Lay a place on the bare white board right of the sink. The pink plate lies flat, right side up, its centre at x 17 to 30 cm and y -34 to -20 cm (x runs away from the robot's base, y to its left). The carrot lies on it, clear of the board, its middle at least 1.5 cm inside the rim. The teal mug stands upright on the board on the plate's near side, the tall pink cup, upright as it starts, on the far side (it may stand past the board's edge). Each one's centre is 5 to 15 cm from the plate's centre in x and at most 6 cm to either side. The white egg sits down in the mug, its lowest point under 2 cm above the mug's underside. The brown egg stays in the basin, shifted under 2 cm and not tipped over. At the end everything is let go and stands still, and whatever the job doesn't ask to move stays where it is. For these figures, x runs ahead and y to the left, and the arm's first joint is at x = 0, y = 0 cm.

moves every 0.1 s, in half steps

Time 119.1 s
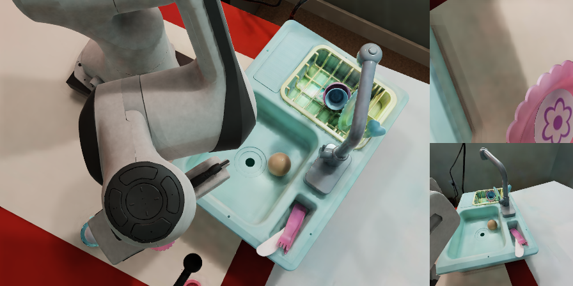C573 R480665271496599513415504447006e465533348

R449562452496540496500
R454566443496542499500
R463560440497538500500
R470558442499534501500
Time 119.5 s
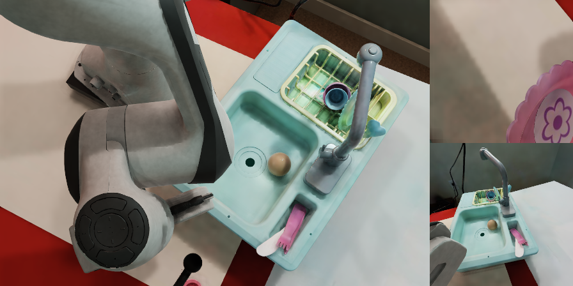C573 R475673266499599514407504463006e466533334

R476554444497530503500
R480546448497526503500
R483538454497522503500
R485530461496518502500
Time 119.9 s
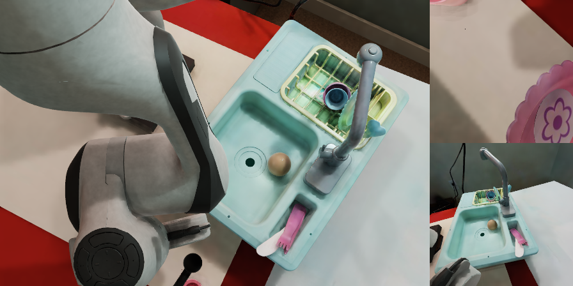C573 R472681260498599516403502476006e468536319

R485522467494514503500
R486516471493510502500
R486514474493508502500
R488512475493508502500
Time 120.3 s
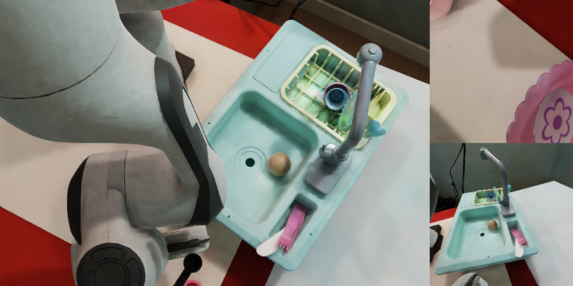C573 R472684258498599517402501481006e468538313

R488512478493508502500
R488510478494508500500
R491506480493506499500
R491500483493504499500
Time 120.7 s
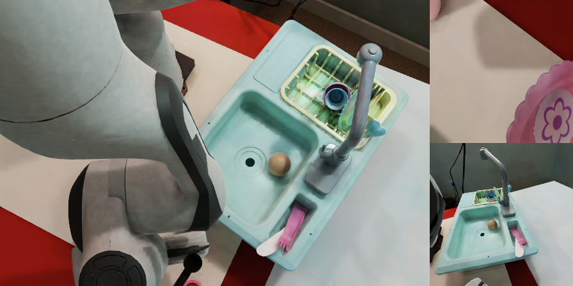C573 R471686257497598518401500484006e468539310

R492496485491502497500
R491494486491502497500
R491492486491502497500
R491492486491502497500
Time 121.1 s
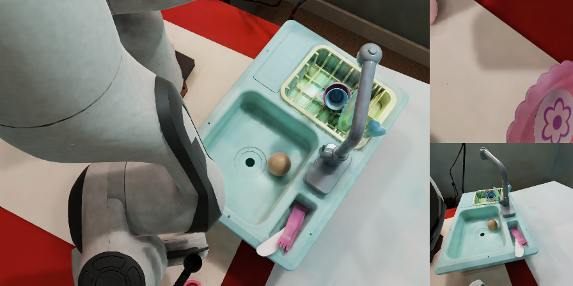C573 R471687256497599516401500485006e468539309

R493492490493500499500
R497494494
R501494499
R503494503
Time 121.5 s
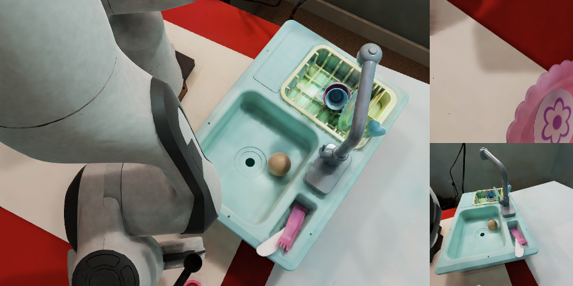C573 R470686255498599514401500486006e468539309

R502496504
R502496504
R499496504
R499496504
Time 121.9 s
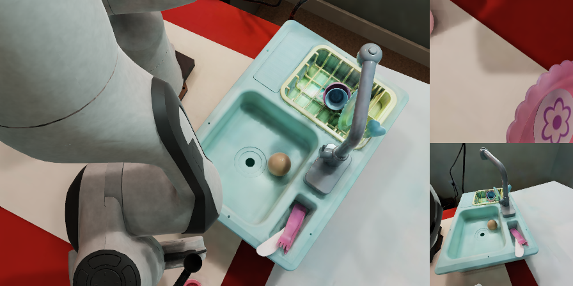C573 R470686255498599514401500485006e468539309

R499496504
R499496504
R500498503
hold
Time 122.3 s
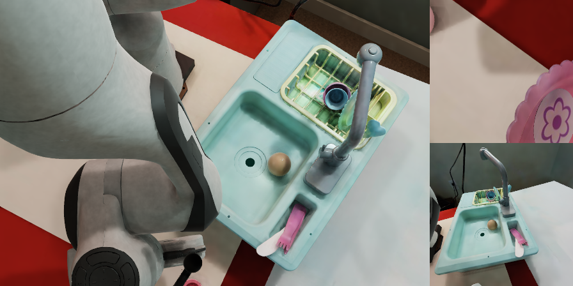C573 R470686255498599514401500484006e468539310

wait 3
R510508501
R519518504
R527528506
R533538506
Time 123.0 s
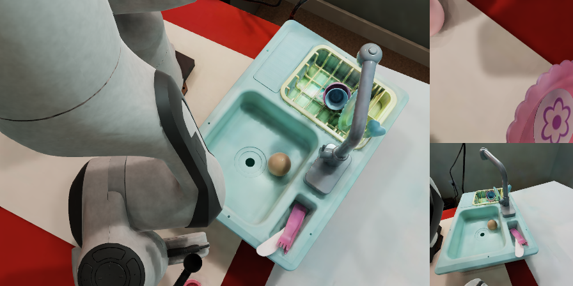C573 R472686256498599513402500483006e468539310

R528538505
R528540502501506501500
R527538501501506501500
R525536499501506501500
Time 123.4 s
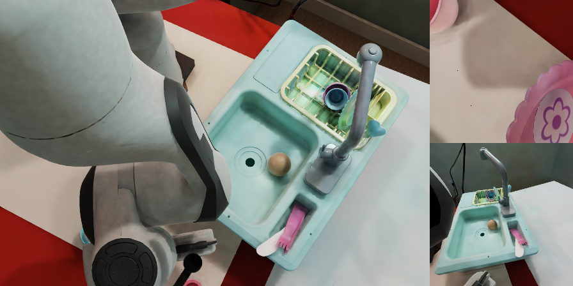C573 R475690257498599513402500482006e469540306

R525534499501506501500
R520530497501506501500
R520528497501506501500
R521528495501506501500
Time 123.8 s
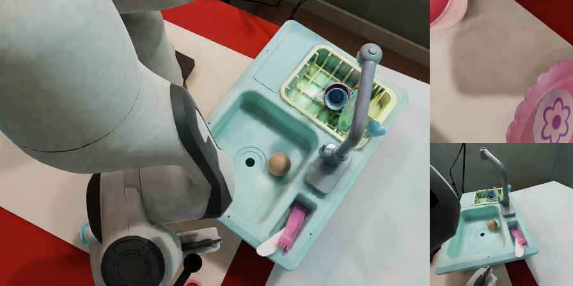C573 R476692258498599513402500482006e470541304

R521528495501506501500
R520526494501506501500
R515524492501506501500
R514520491501506501525
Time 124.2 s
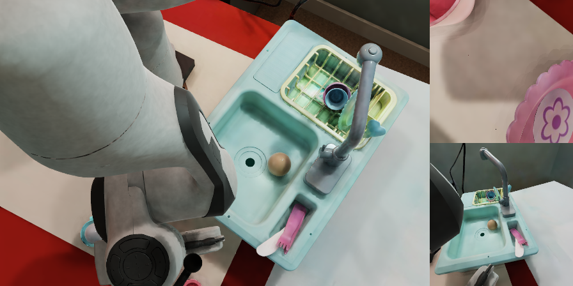C573 R477693258498599513402501482008e470542303

R512518490501506501525
R512518490501506501520
R512518490501506501500
R511516491
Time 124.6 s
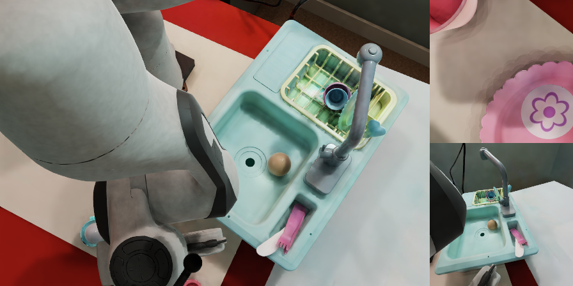C573 R478694258498599513401500483031e471543302

R507512493
R501508496
R497502497
R496498499
